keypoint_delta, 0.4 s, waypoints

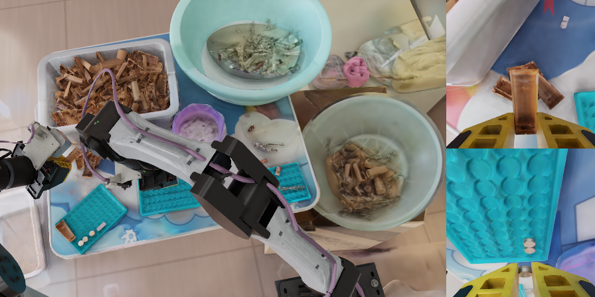R -109 807 277, 34 94 5, -15 0 99, 10. L -338 789 293, 46 77 44, 69 -1 -72, 16. Camera 857, 0 92 38, 100 0 0

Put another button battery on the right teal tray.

R647496446497501495504501484 L500500500496500504504500496
